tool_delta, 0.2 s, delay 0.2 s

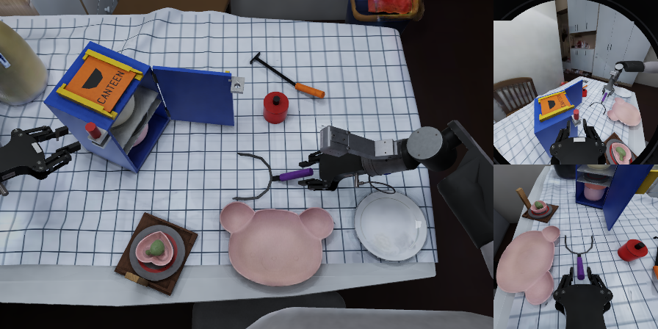R 125 801 299, -74 67 7, 10 0 100, 33. L -300 604 284, 72 37 59, 63 0 -78, 32. Camera 856, 0 93 37, 100 0 0

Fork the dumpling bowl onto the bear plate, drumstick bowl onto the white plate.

R503500518500500499467 L500500500500500500502
